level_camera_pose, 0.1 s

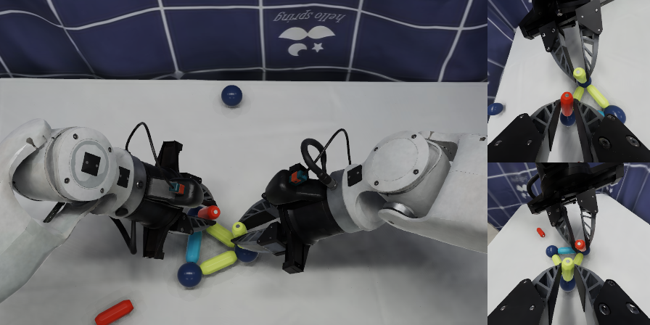R 2 751 301, -77 64 1, 9 10 99, 18. L -51 750 332, 58 81 13, -15 25 -96, 18. Camera 815, 0 88 48, 100 0 0
R501688325423564501509510599018 L487688333558581513485525404018

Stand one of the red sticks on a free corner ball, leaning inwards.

R501688325423564501509510599004 L487689333557581513485525404004
